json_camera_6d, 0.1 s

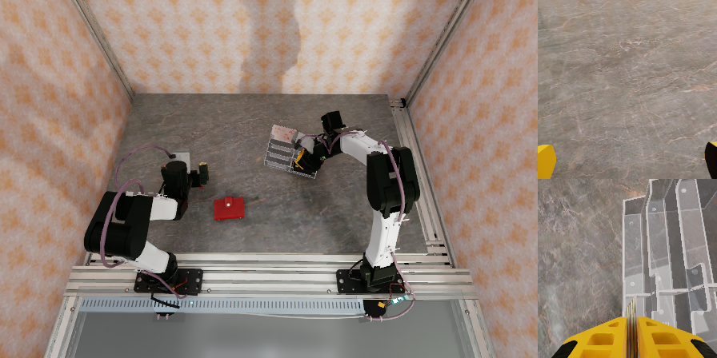R 107 -62 1039, -66 27 71, 30 -77 57, 7. L -285 -44 1026, -8 -53 84, 100 -5 6, 93. Camera 938, 0 -49 -87
{"right": {"position": [0.107, -0.062, 1.039], "rotation": [-0.692, -0.585, -0.422, 0.302, -0.766, 0.567], "gripper": 0.007}, "left": {"position": [-0.285, -0.044, 1.026], "rotation": [-0.011, -0.843, -0.537, 0.997, -0.054, 0.063], "gripper": 0.093}}

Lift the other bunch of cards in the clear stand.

{"right": {"position": [0.108, -0.084, 1.019], "rotation": [-0.689, -0.579, -0.436, 0.301, -0.776, 0.554], "gripper": 0.005}, "left": {"position": [-0.285, -0.044, 1.026], "rotation": [-0.011, -0.843, -0.538, 0.997, -0.054, 0.064], "gripper": 0.093}}
